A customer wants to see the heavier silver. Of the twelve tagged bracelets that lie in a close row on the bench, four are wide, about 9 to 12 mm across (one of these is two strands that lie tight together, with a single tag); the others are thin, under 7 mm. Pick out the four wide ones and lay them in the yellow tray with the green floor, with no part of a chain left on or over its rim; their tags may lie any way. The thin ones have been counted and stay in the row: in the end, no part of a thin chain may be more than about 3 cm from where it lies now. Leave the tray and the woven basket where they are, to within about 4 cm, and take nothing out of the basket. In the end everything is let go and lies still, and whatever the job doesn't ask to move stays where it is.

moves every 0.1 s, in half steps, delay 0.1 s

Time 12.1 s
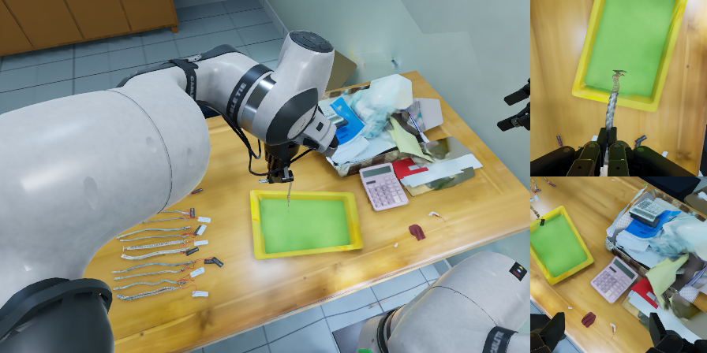C555 R624620375459588525554501584089e620568243 L508655358487599499529503404008e452556263

L697526492496490493493
L702528503496490493493
L695532514496492493493
L687536522496492493493
L665544525496492493493
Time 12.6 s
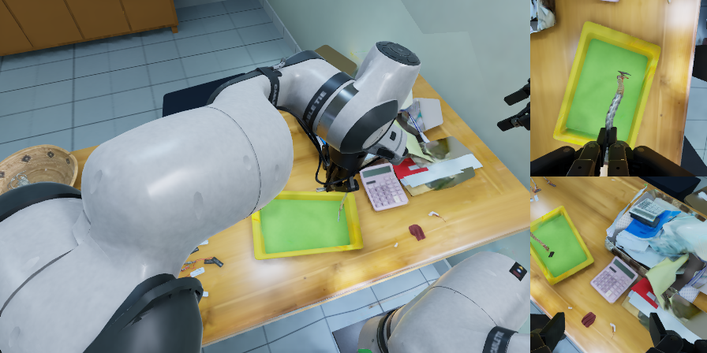C555 R624620375459588525554501584089e620568243 L541657354490599499532503405008e465567270

L645548524498494493493
L612554521497494495493
L587558517497494495493
L549560511499496496493
L521564508
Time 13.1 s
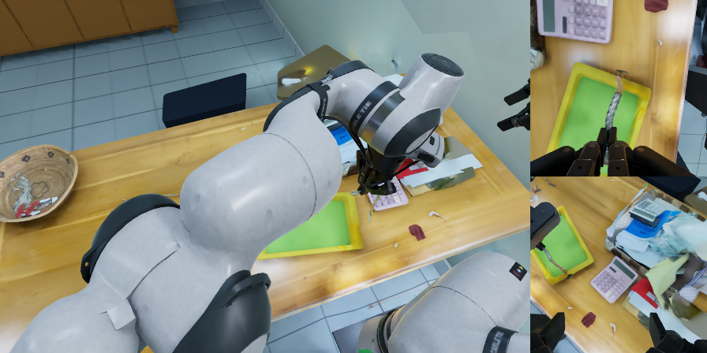C555 R624620375459588525554501584089e620568243 L561665356491600498534501406008e478584278

L483568502
L458574501502498494493
L424586497502498494493
L395592489
L377590480
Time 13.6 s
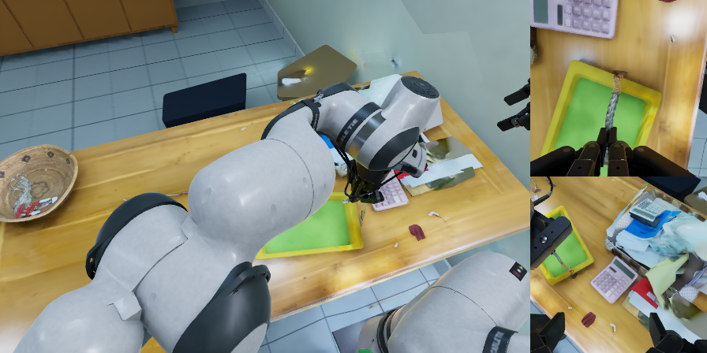C555 R624620375459588525554501584089e620568243 L556679359492600498535501406008e476585279

L366590473502502494493
L366586469502502492493
L364584468503502490493
L368578467504502491493
L374572469504502491493
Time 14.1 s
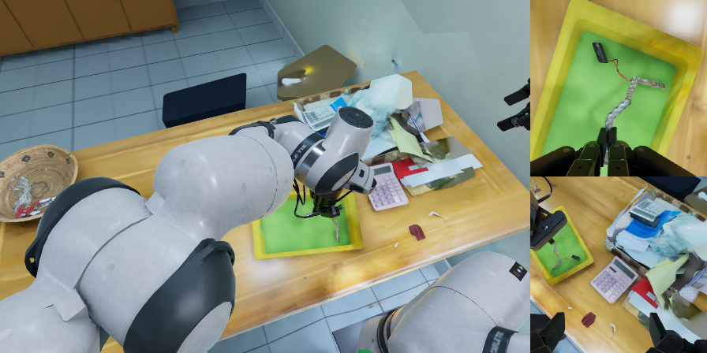C555 R624620375459588525554501584089e620568243 L534697358494600497535500406008e467576280

L390562471504502491493
L404552473504500491493
L421540477504500491493
L435532481504500491493
L453520483504500491493
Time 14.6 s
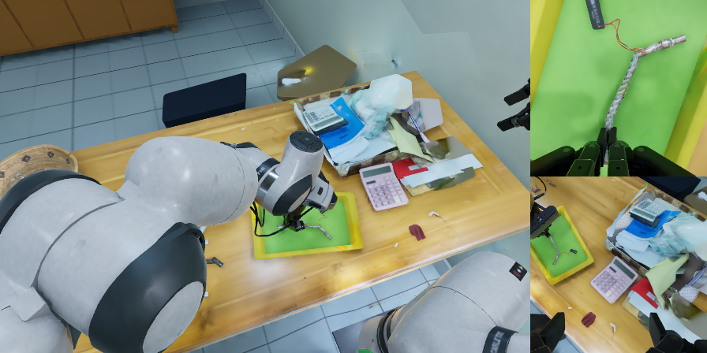C555 R624620375459588525554501584089e620568243 L516710356496600498535500406008e461572281

L464512486504500493493
L478504488504500493493
L488498491503500495493
L494494492503500495493
L495494495503500495493
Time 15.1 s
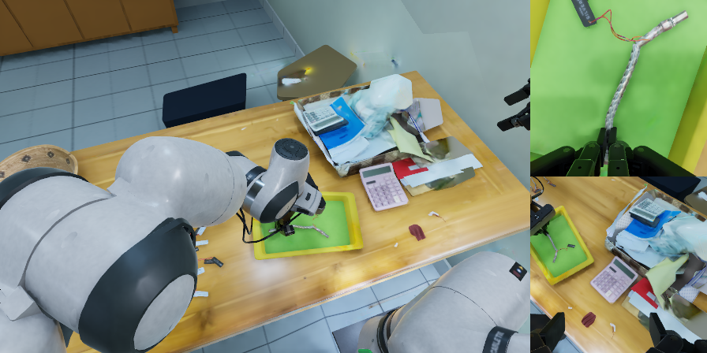C555 R624620375459588525554501584089e620568243 L511713354497600499535500406008e458571281

L495494495503500495493
L495496495502500494493
L493496494
L495498497
L497498497
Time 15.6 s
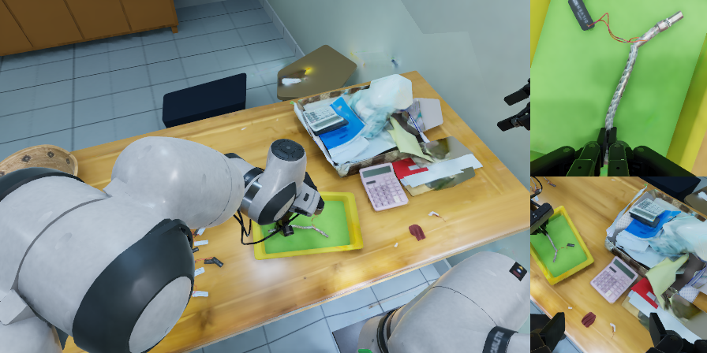C555 R624620375459588525554501584089e620568243 L510712354499600499534499406008e458570280

hold
hold
L504500501
L504502501
L504502501
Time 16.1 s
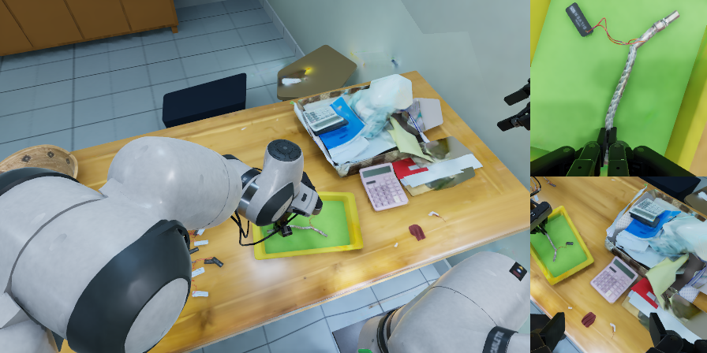C555 R624620375459588525554501584089e620568243 L510712353500600499535499406008e458570279

L504502501
L503502503
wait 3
L501500502500498500515
L501498502500500500515
L499478502500502500515
L496458501500504500506
L472430495500508500500
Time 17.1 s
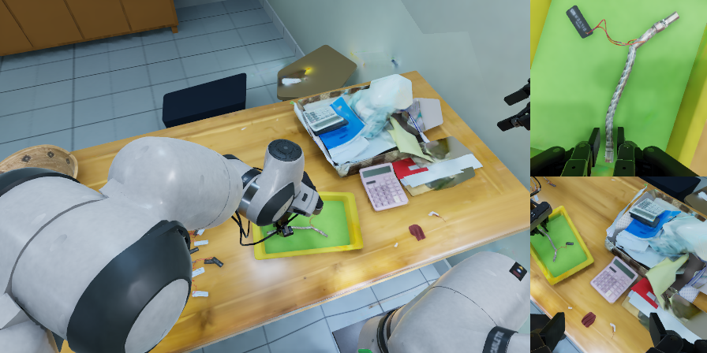C555 R624620375459588525554501584089e620568243 L510711354500600500534500406023e457569279

L450406487499512502500
L400402472497516503500
L360404457495518503500
L328426445495518503500
L314446437495520503500
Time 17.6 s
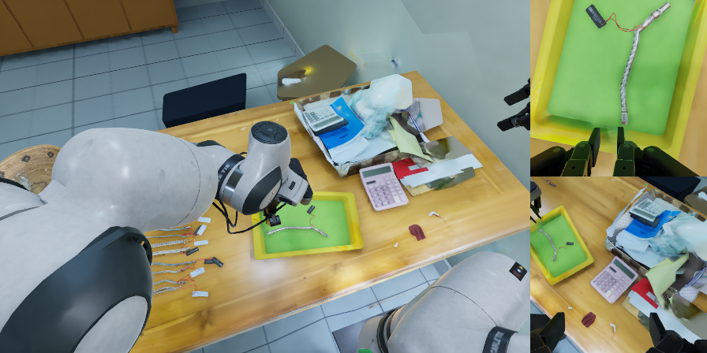C555 R624620375459588525554501584089e620568243 L500697355501600502526502404023e450561272

L314466430495520503500
L318480429496520501500
L323492435498522499500
L328498440500522500500
L328506445502522501500
